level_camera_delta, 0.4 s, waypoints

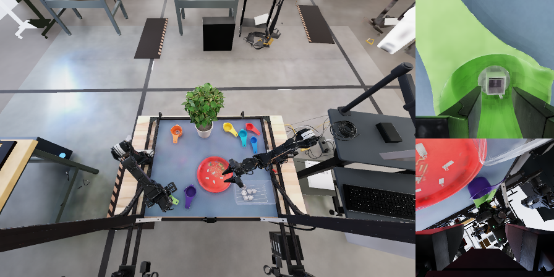R 102 895 161, -87 38 -32, 10 -49 -86, 52. L -284 998 65, -9 99 -5, -83 -10 -55, 26. Camera 1035, 0 90 43, 100 0 0

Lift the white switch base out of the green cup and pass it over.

R500500500500500500500 L498518498500500500500
